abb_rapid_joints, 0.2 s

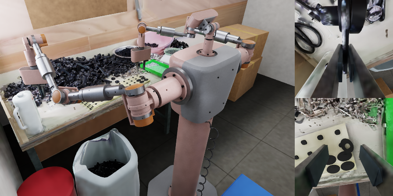R joints 1 96 12 -45 78 96 59, 574 -74 78, 9 -1 -100, -18 -98 -1, 46. L joints -158 -65 112 -59 -35 121 27, 602 587 123, 0 1 -100, -53 -85 -1, 6. Camera -487 752 740, 63 -53 -56, -64 -77 0
T_ROB_R: MoveAbsJ [1.1,95.5,11.8,-44.6,78.2,96.2,59.4], vmax, fine, tool0;
T_ROB_R: g_MoveTo 46.1;
T_ROB_L: MoveAbsJ [-157.9,-65.2,112.2,-59.4,-34.8,121.0,27.2], vmax, fine, tool0;
T_ROB_L: g_MoveTo 6.3;

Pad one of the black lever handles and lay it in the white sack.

T_ROB_R: MoveAbsJ [1.0,96.6,11.6,-42.9,77.7,97.1,67.2], vmax, fine, tool0;
T_ROB_R: g_MoveTo 45.8;
T_ROB_L: MoveAbsJ [-157.5,-65.1,112.2,-59.5,-34.7,121.0,27.0], vmax, fine, tool0;
T_ROB_L: g_MoveTo 0.0;
